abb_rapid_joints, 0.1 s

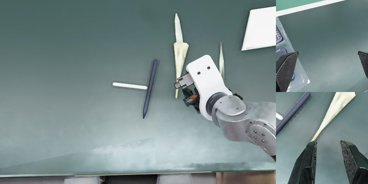R joints -26 -62 26 -27 89 58 -30, 254 -138 47, 47 25 -85, 47 -88 -1, 31. L joints 22 40 73 -47 -19 71 -80, 164 280 180, 75 -30 -59, -36 -93 2, 82. Camera 150 -5 707, 14 -3 -99, -1 -100 3
T_ROB_R: MoveAbsJ [-26.2,-62.4,25.9,-26.9,88.8,57.6,-30.0], vmax, fine, tool0;
T_ROB_R: g_MoveTo 30.5;
T_ROB_L: MoveAbsJ [22.2,39.6,72.9,-47.4,-18.8,71.3,-79.9], vmax, fine, tool0;
T_ROB_L: g_MoveTo 82.2;

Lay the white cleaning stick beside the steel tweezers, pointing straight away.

T_ROB_R: MoveAbsJ [-34.6,-57.7,32.0,-25.0,85.1,63.3,-26.0], vmax, fine, tool0;
T_ROB_R: g_MoveTo 25.3;
